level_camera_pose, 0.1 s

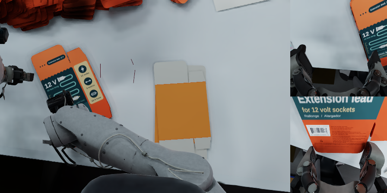R -174 1288 109, 0 100 -3, 90 1 43, 93. L -368 1195 265, -1 99 15, 100 1 0, 112. Camera 1316, 0 98 17, 100 0 0
R457822277500600497590501543093 L408799316499599515600501500112

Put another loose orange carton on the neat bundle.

R457822277500600497590501543085 L408799316499599515600501500113
